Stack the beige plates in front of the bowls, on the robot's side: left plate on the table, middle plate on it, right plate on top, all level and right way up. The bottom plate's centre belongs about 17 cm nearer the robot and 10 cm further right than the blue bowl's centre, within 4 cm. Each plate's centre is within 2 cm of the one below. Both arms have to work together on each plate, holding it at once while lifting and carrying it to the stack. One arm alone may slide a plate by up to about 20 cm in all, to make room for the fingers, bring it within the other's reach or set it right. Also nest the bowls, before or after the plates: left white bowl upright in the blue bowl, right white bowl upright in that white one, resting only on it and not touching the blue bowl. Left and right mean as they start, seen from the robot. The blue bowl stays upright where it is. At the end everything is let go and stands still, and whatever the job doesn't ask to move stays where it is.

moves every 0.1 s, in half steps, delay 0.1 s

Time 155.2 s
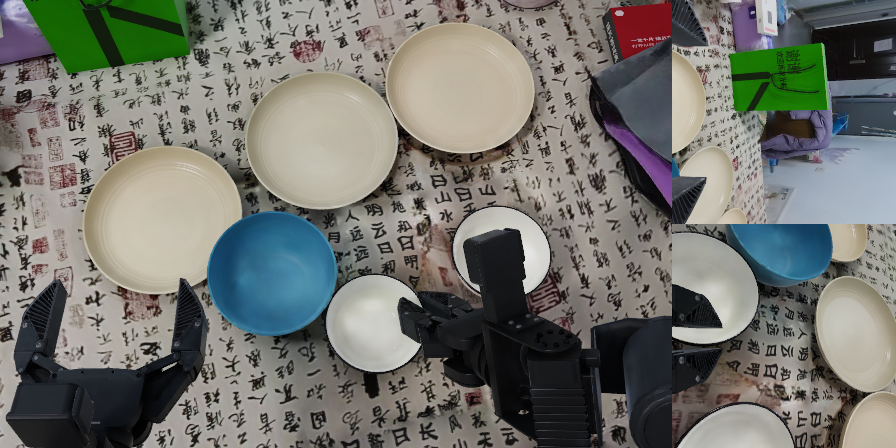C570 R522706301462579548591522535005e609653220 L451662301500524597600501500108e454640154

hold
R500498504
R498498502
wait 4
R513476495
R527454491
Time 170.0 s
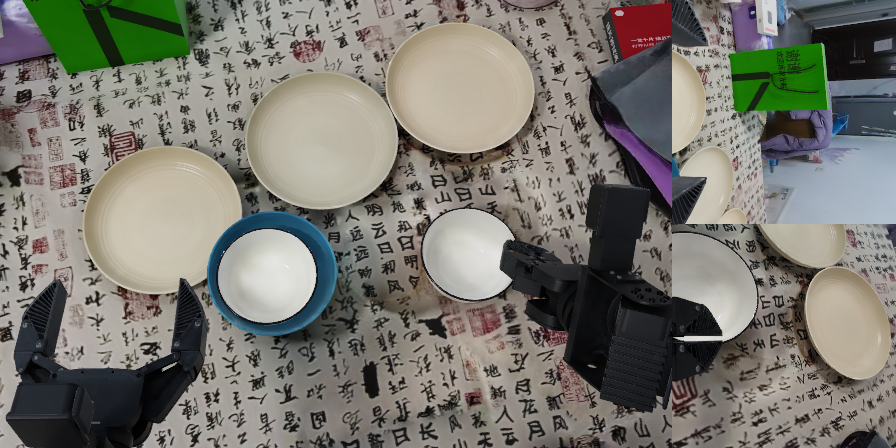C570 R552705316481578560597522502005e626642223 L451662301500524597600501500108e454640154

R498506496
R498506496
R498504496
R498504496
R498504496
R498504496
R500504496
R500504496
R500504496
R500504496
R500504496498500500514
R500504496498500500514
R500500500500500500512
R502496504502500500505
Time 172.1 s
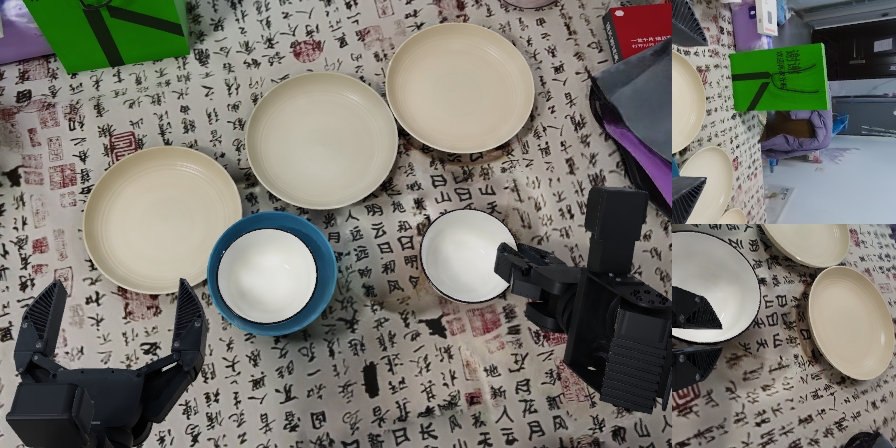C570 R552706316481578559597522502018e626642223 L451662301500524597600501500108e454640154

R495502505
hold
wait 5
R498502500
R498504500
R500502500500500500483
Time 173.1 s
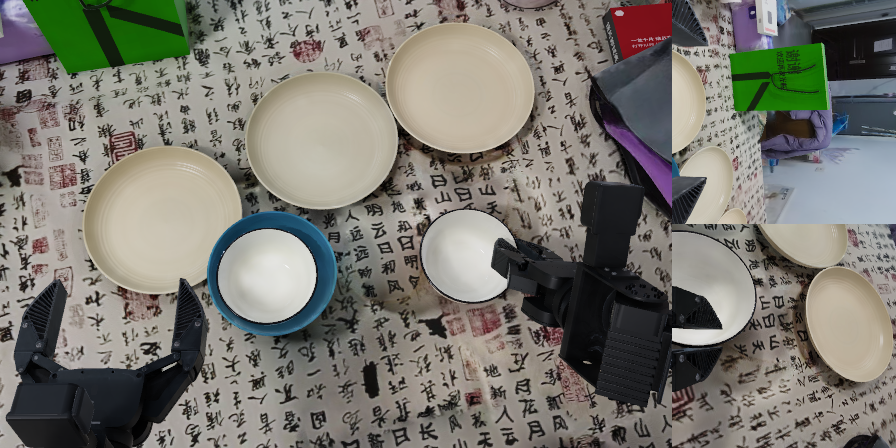C570 R552706317481578559597522502018e625643224 L451662301500524597600501500108e454640154

R500500500500500500483
R500500500500500500490
hold
hold
hold
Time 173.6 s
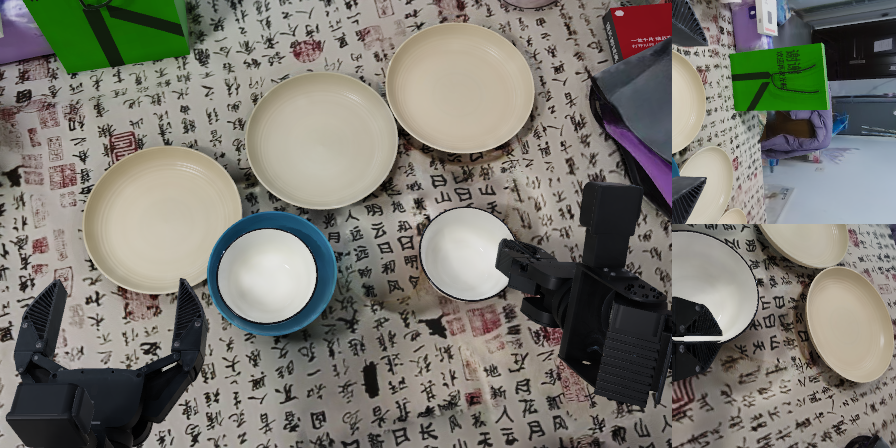C570 R551706317481578559597522502005e625643224 L451662301500524597600501500108e454640154

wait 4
R492474501
R486448500500498500496
R457424507502490502496
R438418511504486502496
R420420511503484504496
R415428506503484504496
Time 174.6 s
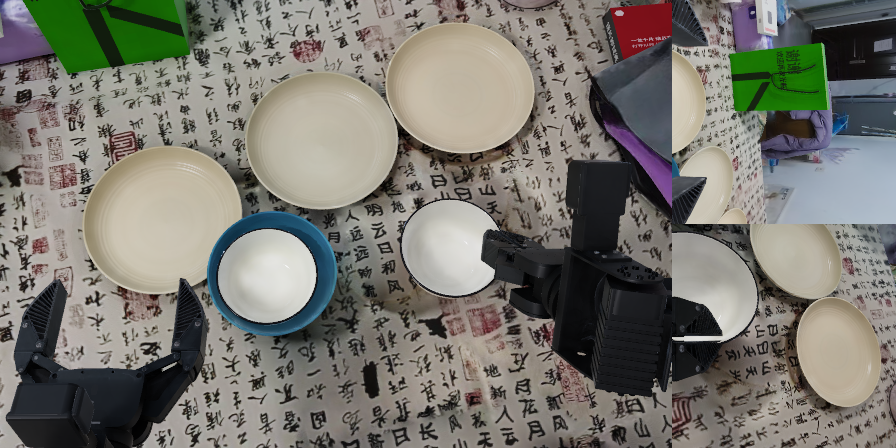C570 R543694316477580556597522508005e623644230 L451662301500524597600501500108e454640154

R416444508503484504496
R421458505502484502496
R433470504502486502496
R429480506502486504496e452518532
R427490503502486502496e446518532
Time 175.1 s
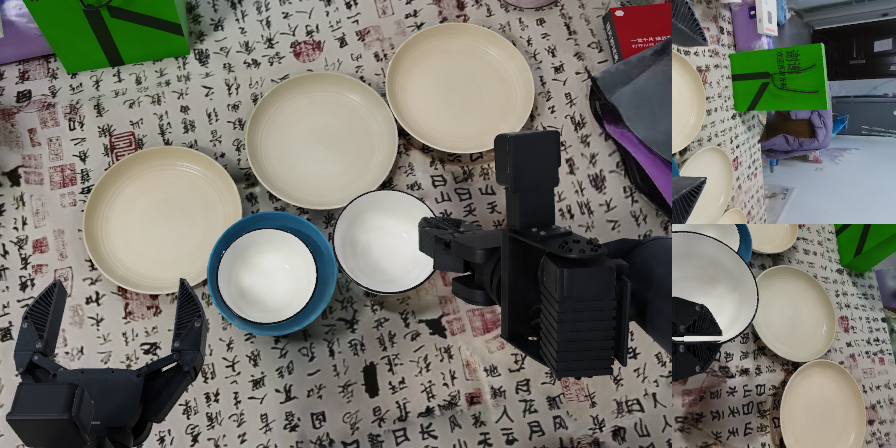C570 R524684316468579553595524521005e613648242 L451662301500524597600501500108e454640154

R427490501502486502496
R429496502502486502496
R427502503500486502496
R427504501500486502496
R431512502502486502496
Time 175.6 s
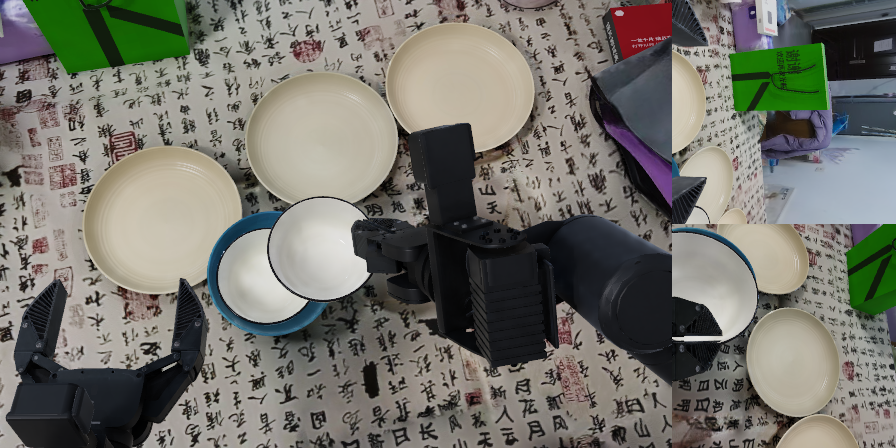C570 R505685316461578548591525534005e600652249 L451662301500524597600501500108e454640154

R436524500502488502496
R444526497500490502496
R462514497500492502496
R480518502
R488524503
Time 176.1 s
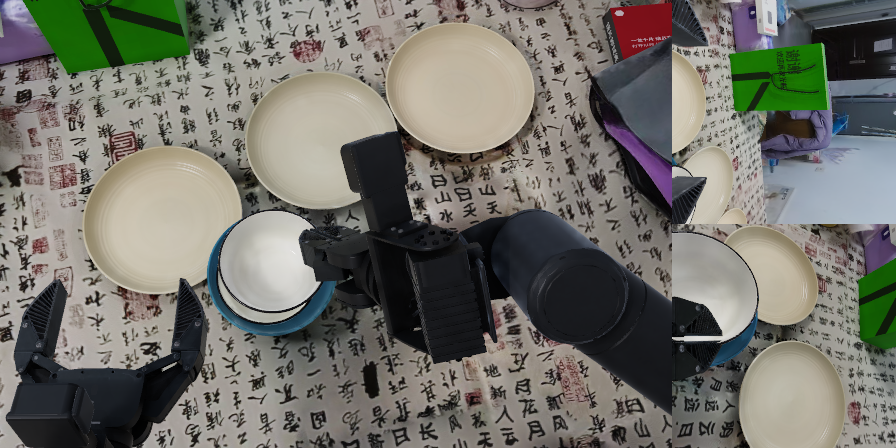C570 R494690316456578545588525541005e593653253 L451662301500524597600501500108e454640154

R490526499
R490522497498498500496
R492516497
R492510499
R492508501
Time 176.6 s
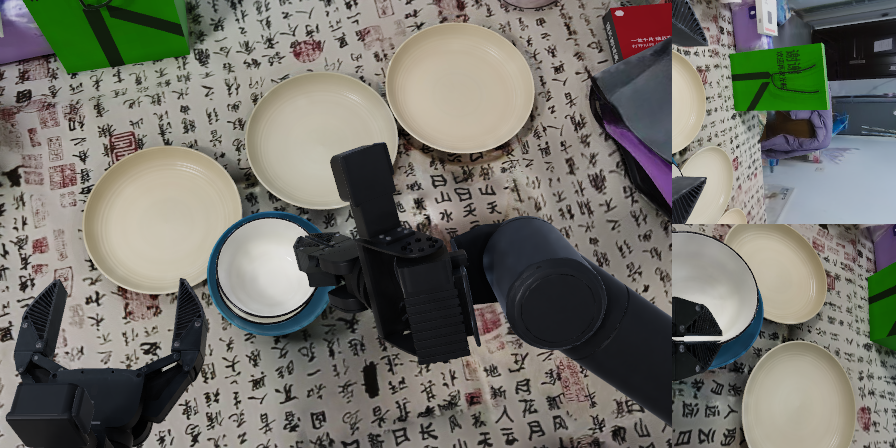C570 R492696316457578544588525542005e592653252 L451662301500524597600501500108e454640154

R494510499500498502496
R494510499e507496505
R496510500
R496504502502498500514
R498498502502500502508
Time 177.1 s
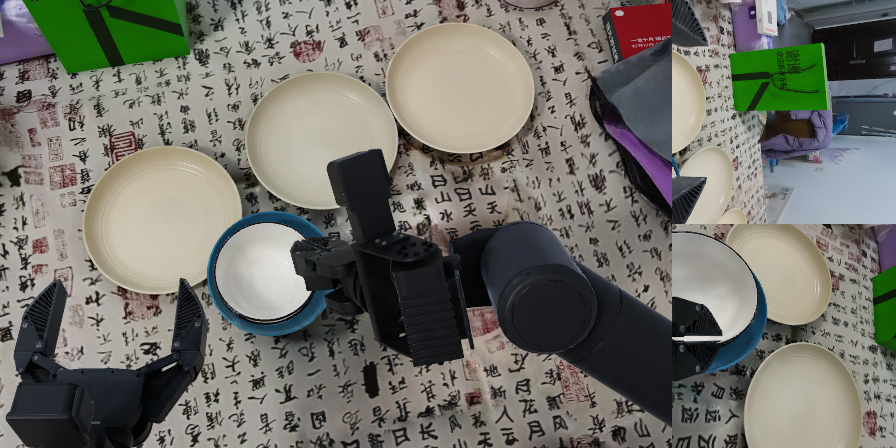C570 R491699316456578544587525543007e592653253 L451662301500524597600501500108e454640154

R500498500500500500506
hold
hold
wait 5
R500478502 L485520510491496493489
R502456502 L470542518482494486489
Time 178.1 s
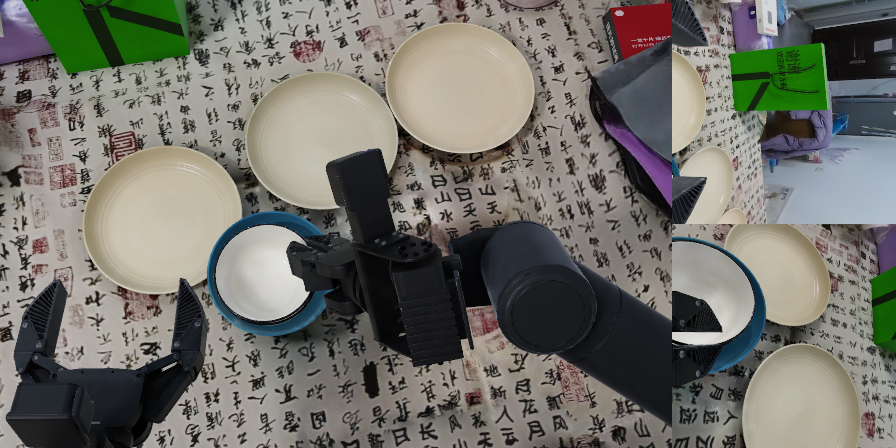C570 R491698315456579543587525543013e592652254 L450665302500528596600498500107e453642156

R485458522499498506500 L458544527480492483476e466532548
R469478537497496510500 L454546529480490483481e457532555
R476490535497498506500 L463534524485494490487
R469496539497498508508 L463534524483492488481
R456504545495496511508 L459546525480490483485
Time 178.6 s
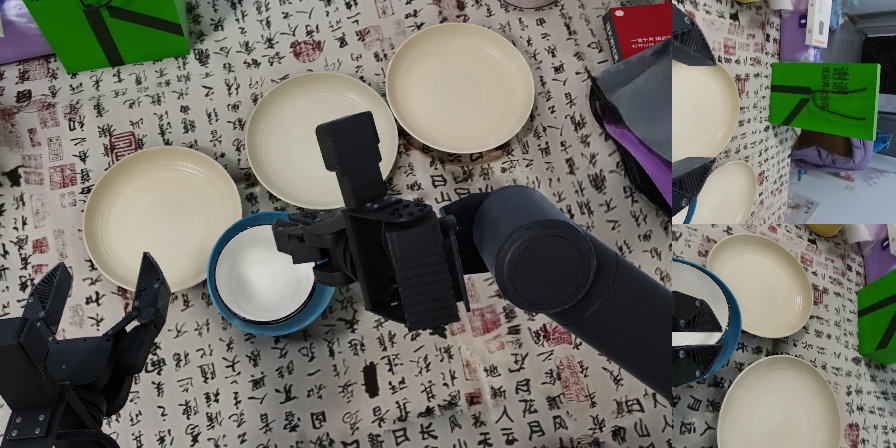C570 R485692322450577540584532544014e588650260 L442678307499546589598485509080e448649167

R467504542497498508506 L463532526485492488489e471520555
R467508542497498506506 L463534526483492488481e463516556
R458514545495496507500e473474543 L459546525480492485484
R465512540497498506500e479474540 L461534525485492488489
R467514538498498504500 L463534526484492486482
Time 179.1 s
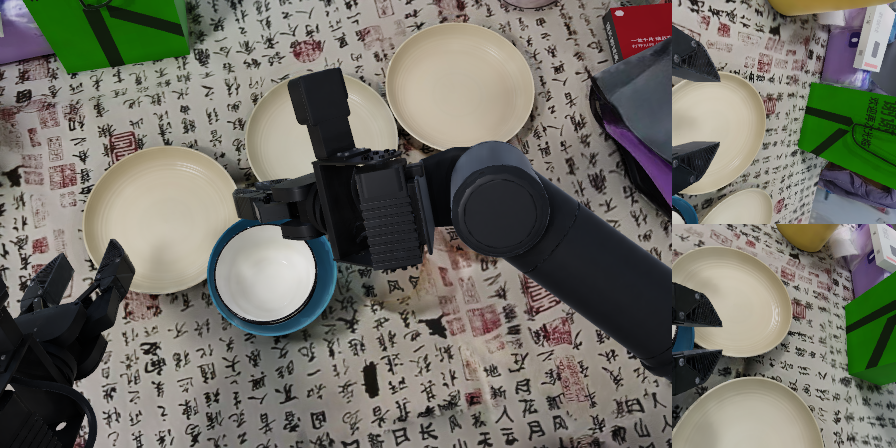C570 R475694333443574536580540545023e581646267 L432689312500560580595475519055e443655182

R463522536497496506500 L465540524482492484484
R469520537498498504500 L465532526486492486488e472504561
R485512520 L480516516493496493500e470496531
R486510516500500502500 L480516512493498495484
R484516516e491480521 L489520511491498491485
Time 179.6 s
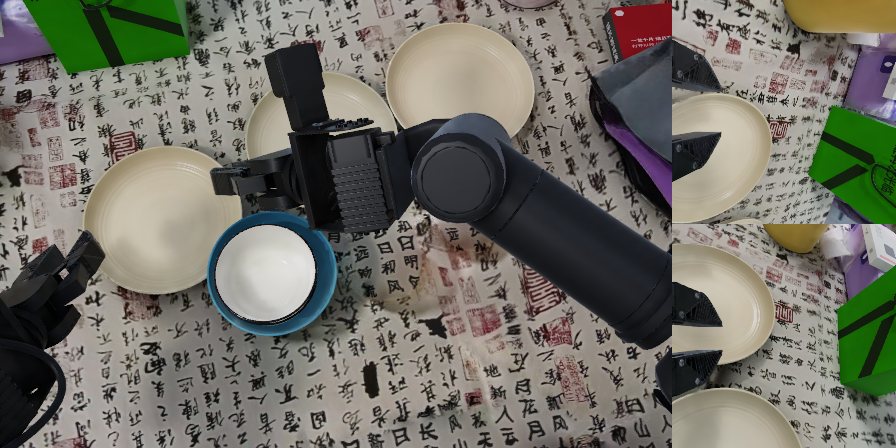C570 R468698340440572534578543546023e574642273 L426697316503570572591468527036e439656194

R486518514500498502500e493478523 L482516514491496493489
R492514515 L484512512493496495500e477494521
R496512514 L491508511497498496500e474490511
R491508509 L491512505496498498500
R491508507498500502500 L495510505497498496500
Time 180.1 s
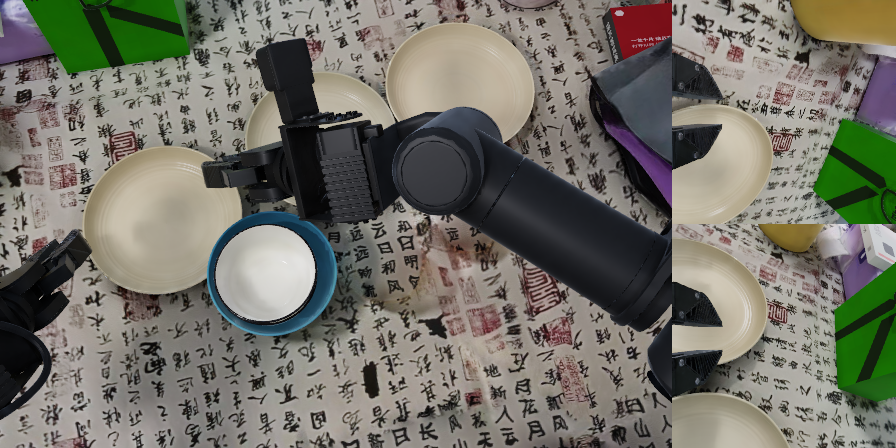C570 R465701343439572533577544546023e572638276 L422701318504574567588466532025e435655200

R493508507e494484513 L495508505497500496500
R495508509e496484516 L493508505497500496500e480492512
R499508510 L495506505496498498500e481492508
R500504504 L498504504
hold
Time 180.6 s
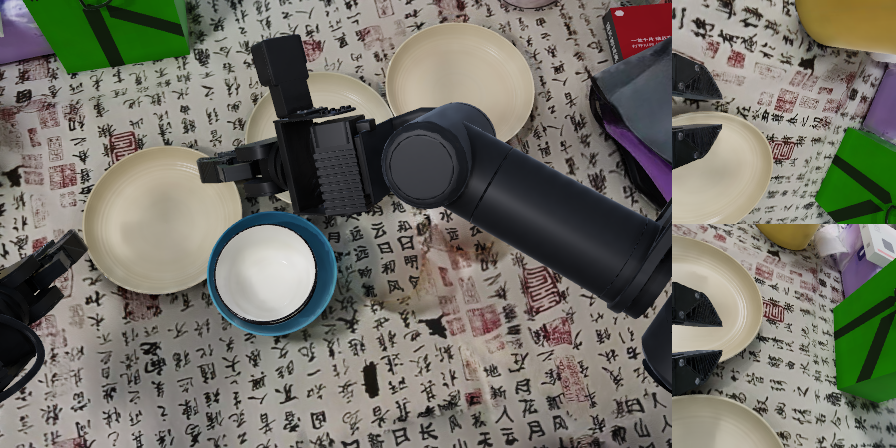C570 R464702344438572532577545546023e570636278 L421703319505576565587465534025e433655202

hold
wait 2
L505516507
L508530513
L509532511
L507524509
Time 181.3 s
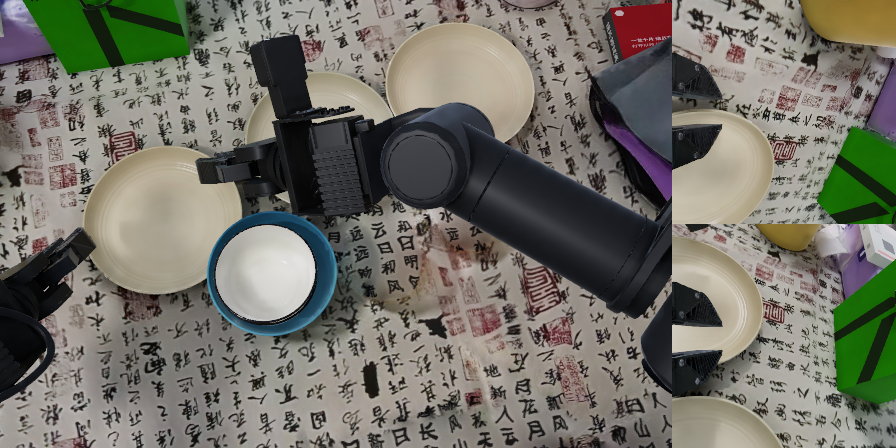C570 R464702344438572532577545546023e570636278 L423707321505576565587464534025e433655203

L505520507
L505518507
L503516506
L503514506
L503514504
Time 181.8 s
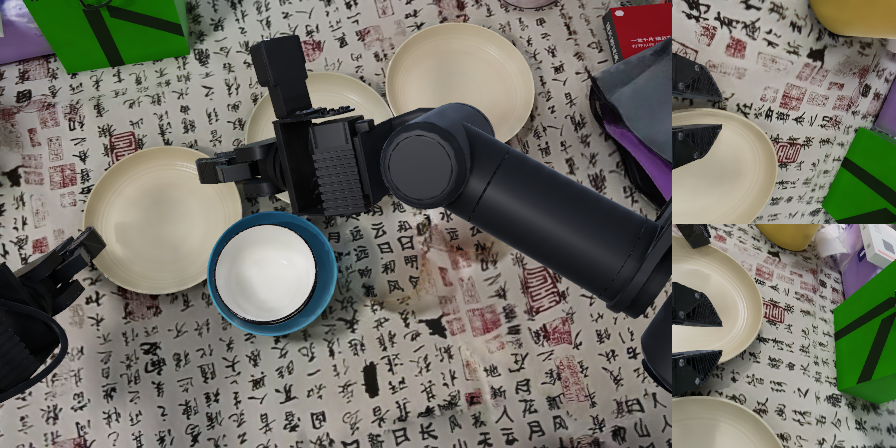C570 R464702344438572532577545546023e570636278 L424711323505576565587464534025e434655204

L505514505
L503510504
L502504502
hold
L500500500500500500475
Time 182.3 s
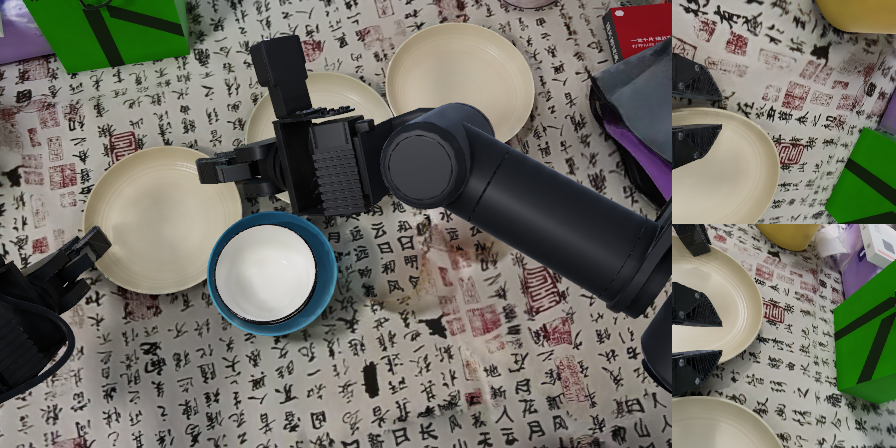C570 R464702344438572532577545546023e570636278 L424713324506576565587464534025e434655205

L500500500500500500475
L500500500500500500484
L498504498500500500494
L498504498500500500494
L498504496498500500494
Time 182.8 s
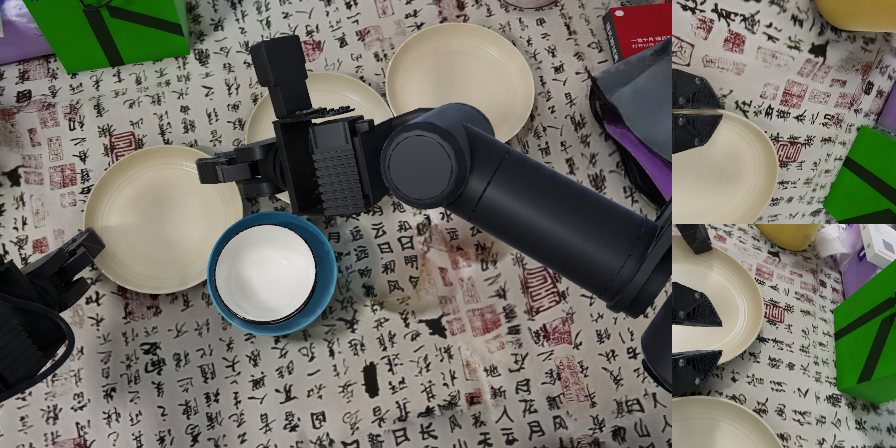C570 R464702344438572532577545546023e570636278 L425712324506575566587464534006e434655205

L498504496
L498504496
L498504498
L498504498
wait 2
L482502500
L466502500
L456500501
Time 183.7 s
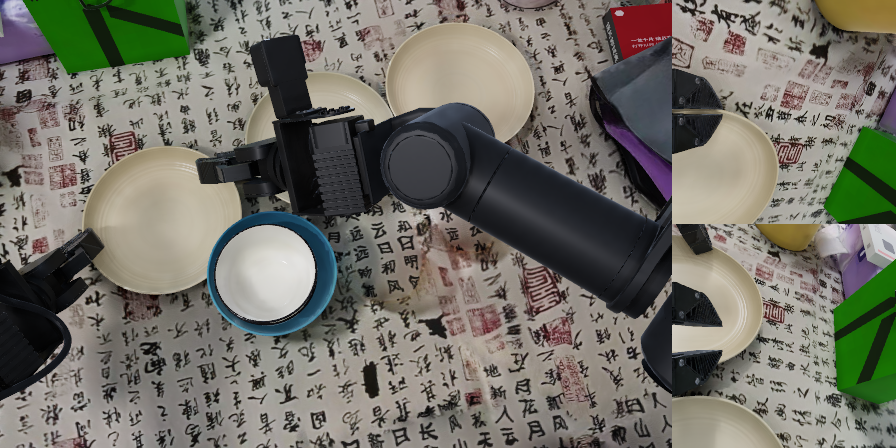C570 R464702344438572532577545546023e570636278 L423713324507575565587463533006e433654205

L455500503
R490516501 L470500500
R482530500e479490506 L482500500
R481532494e477490505 L490500501
R486526498 L490500501
